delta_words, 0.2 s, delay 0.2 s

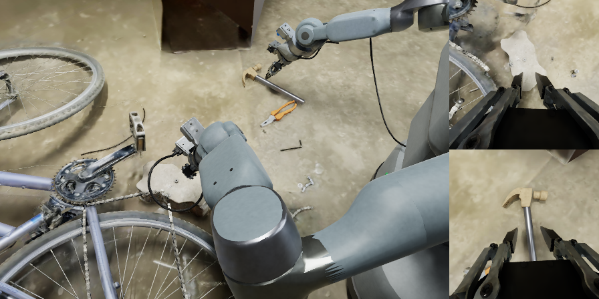R 188 981 1045, -32 90 28, 67 0 74, 50. L -102 838 498, -33 89 31, 69 0 72, 25. Camera 1052, 0 83 56, 100 0 0

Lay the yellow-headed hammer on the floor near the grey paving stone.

R left 2 down 6 away 5 tipaway 0 close 1 L right 0 tipaway 0 open 1
